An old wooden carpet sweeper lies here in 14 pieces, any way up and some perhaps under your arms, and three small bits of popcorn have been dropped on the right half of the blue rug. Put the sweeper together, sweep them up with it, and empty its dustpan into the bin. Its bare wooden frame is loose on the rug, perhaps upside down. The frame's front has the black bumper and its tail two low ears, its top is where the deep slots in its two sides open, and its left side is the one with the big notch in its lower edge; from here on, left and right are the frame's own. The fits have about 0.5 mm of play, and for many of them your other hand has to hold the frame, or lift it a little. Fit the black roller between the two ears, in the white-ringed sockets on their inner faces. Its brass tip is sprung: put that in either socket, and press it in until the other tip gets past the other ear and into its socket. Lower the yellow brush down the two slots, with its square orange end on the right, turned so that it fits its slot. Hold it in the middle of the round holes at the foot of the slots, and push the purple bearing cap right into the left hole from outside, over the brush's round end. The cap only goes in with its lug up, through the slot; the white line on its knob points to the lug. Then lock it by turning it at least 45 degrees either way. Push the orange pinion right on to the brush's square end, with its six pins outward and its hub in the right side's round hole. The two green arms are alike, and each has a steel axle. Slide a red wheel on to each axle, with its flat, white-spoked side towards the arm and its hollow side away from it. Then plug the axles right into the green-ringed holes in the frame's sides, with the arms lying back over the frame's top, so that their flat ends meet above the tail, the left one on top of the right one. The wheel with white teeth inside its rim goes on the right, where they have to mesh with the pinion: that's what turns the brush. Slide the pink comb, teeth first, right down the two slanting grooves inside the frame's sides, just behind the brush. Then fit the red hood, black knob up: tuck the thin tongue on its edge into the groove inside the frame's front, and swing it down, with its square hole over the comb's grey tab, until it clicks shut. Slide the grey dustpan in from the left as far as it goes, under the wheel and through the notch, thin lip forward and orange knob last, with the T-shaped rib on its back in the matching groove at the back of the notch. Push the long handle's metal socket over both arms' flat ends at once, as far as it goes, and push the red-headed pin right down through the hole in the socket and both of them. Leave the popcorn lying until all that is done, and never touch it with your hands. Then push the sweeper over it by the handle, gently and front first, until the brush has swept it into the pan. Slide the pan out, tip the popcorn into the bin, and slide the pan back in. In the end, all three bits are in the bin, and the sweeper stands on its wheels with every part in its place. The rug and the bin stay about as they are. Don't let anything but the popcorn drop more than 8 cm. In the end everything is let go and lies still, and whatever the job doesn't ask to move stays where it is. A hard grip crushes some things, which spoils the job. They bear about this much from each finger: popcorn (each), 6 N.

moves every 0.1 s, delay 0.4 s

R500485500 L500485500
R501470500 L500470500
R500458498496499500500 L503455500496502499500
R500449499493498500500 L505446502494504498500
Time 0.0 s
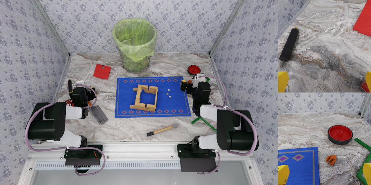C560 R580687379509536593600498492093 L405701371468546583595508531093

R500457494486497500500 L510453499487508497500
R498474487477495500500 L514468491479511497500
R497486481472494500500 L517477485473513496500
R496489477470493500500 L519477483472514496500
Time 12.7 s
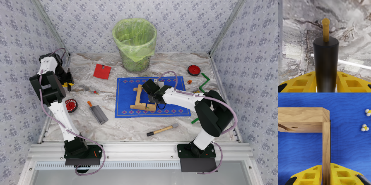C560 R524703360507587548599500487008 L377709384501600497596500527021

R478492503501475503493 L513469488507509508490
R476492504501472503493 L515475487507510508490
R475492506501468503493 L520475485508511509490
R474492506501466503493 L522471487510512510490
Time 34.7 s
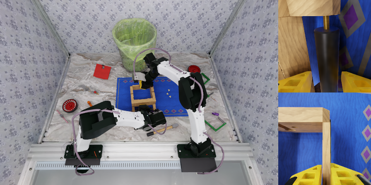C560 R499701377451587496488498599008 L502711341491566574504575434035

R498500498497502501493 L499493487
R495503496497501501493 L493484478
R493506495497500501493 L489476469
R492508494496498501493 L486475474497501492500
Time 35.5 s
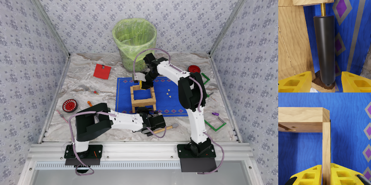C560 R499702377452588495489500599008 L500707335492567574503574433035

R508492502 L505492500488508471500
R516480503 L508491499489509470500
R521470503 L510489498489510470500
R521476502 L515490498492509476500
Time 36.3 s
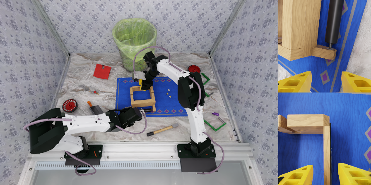C560 R499698377451587491489505599031 L485702331521578559524554420035

R534473484504506494500 L516484499495510478500
R546483478501509491500 L511485499495509478500
R543493482500508490500 L512485499497508481500
R543498485501508490500 L512482499496510478500
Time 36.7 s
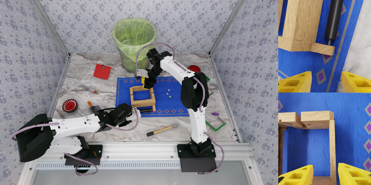C560 R503691374451587490491506599031 L482702331536578552530543415035

R542501485502508490500 L509481499494511474500
R547503482501508489500 L504479499493511471500
R549499484503508489500 L505477496493513469500
R549499486504508490500 L509475494495515470500
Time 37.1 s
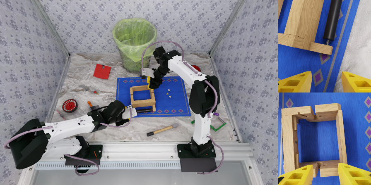C560 R511684369453588493497507600031 L481701331547575545533533411035

R550502484503508489500 L510475494496515471500
R550504483502507489500 L511474494497515473500
R550505483502507489500 L509474494498514474500
R550505482501506489500 L511477495501512480500
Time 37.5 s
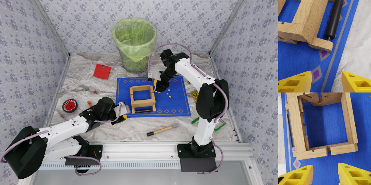C560 R522684364458590495506509599031 L476701331563569537537516409035

R551506480501506489500 L512482494502511486500
R551507480501505489500 L512486495503509490500
R551508478501504489500 L510488497503507492500
R550508479501503489505 L509490499503506493500
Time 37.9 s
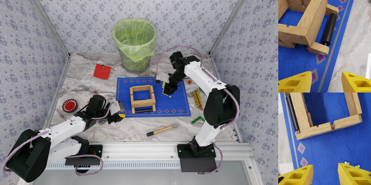C560 R534683359462593498515508598031 L474698331577557530535501406035

R550509478500502488505 L508491500503506494500
R549509478500502488500 L506492500503504495500
R549510477499502488500 L504493501503503497500
R550511476499501489500 L503494501503502498500
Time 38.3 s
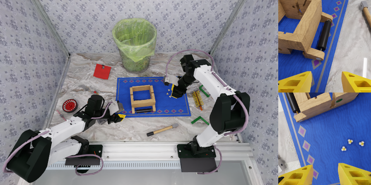C560 R546684355466594501525508596032 L476696330582552526531499405035

R550511476499501489500 L501497501
R549512475498501489500
R548511474498500489500
R547512474498500489500
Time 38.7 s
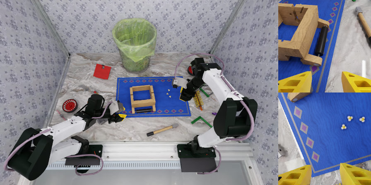C560 R559685352472596503533507594035 L478694329585548524527499404035

R547512474498500489500
R546513474497500489500
R546513474497500489500
R546514475497499489500
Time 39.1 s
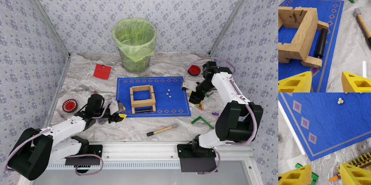C560 R572687348476597505540505592035 L478694329585547523526500403035

R545514476497499489500
R545514478498499489500
R546515479498499490500
R548518480498499490500
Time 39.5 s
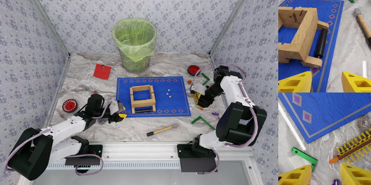C560 R585689343481598505546505589035 L478694329585547523526501403035

R549522481497498490500
R547526482496497490500
R538525483495497492500
R533524485495496492500
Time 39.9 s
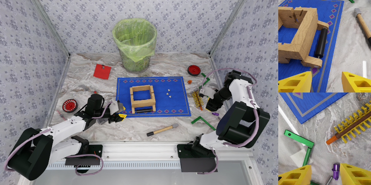C560 R597691339486599506552503585035 L478694329585547523526501403035

R528523487496496493500
R525524487496496493500
R522523487495497494500
R518520487495496494500
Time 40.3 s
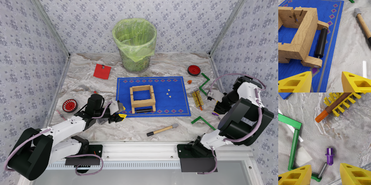C560 R609695337490599506555500583035 L478694329585547523526501403035

R514519488495496495500
R510519488495496495500
R506520487495496496500
R505522486494496496500
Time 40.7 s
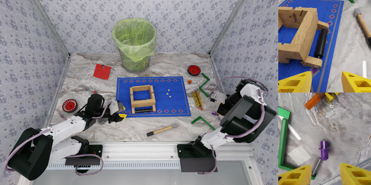C560 R615699336492599506555499583035 L478694329585547523526501403035

R505521487495496496500
R505519488495497496500
R505516488495497496500
R505513488495497496500
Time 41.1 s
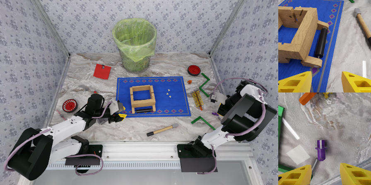C560 R616701337493600507555498584035 L478694329585547523526500403035

R504512487495497496500
R504512486494497496500
R503512486494497496500
R503509488495497497500
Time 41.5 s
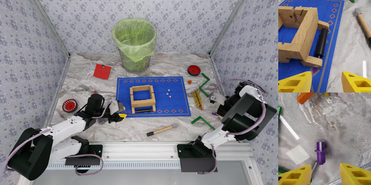C560 R617703337493600507555498584035 L478694329585547523526500404035

R504505493497498497500
R503502496
R502501498
hold
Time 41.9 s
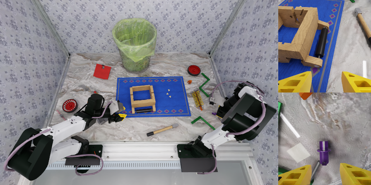C560 R617705335494600504553500585035 L478694329585547523526500404035

hold
hold
hold
R501506500
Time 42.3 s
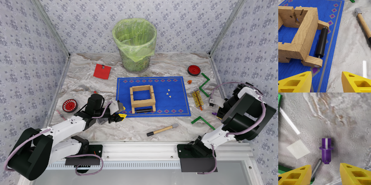C560 R617706334497600502552500586035 L478694329585547523526500404035

R502512500
R502515500501501501500
R502513501
R502510503
R502508505
R500509504
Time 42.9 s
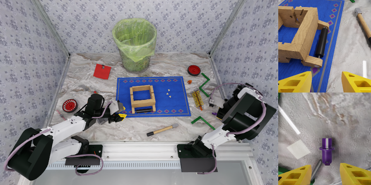C560 R618708333496600502552501585035 L478694329585547523526500404035

R499509504
R499508504501499500500
R499507504
R499505504501499500495
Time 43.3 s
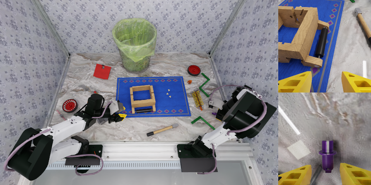C560 R618712333496600502553500585035 L478694329585547523526500404035

R498503503501499500495
R498501503
R498501503
R498500503
